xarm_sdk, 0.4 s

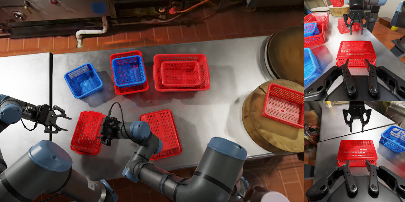R 408 229 109, 14 68 -72, 98 -21 -1, 56. L 448 398 109, -17 -75 -63, -98 22 0, 56. Camera 161 25 1255, 34 -5 -94, -2 -100 4
right.set_servo_cartesian([407.8, 228.5, 109.0, -179.4, -43.7, 77.6])
right.set_gripper_position(543)
left.set_servo_cartesian([447.6, 398.3, 108.6, 180.0, -50.7, -102.5])
left.set_gripper_position(540)

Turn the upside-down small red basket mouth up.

right.set_servo_cartesian([406.8, 227.1, 78.1, -179.4, -43.7, 77.6])
right.set_gripper_position(547)
left.set_servo_cartesian([445.6, 394.0, 75.5, 180.0, -50.6, -102.6])
left.set_gripper_position(539)
